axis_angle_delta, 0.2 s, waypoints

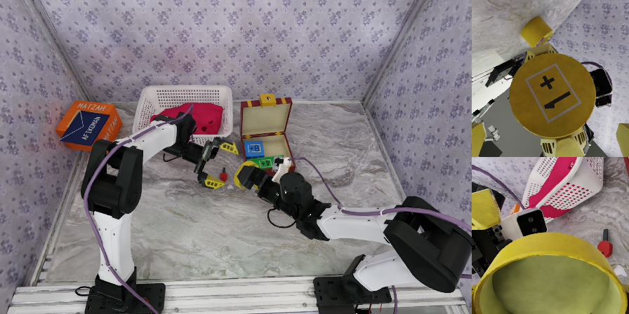R 294 -31 152, 72 64 -28, 13 -53 -84, 84. L 315 27 168, -31 -91 -27, 62 -41 67, 93. Camera -122 35 848, 57 -4 -82, -4 -100 2

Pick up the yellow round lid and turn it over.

right position: 0.0 0.0 0.0; rotation: 0.53 -0.64 -0.56 0.3; gripper: 7.4
left position: 0.1 -0.8 -0.2; rotation: 0.60 -0.78 0.15 0.8; gripper: 9.3
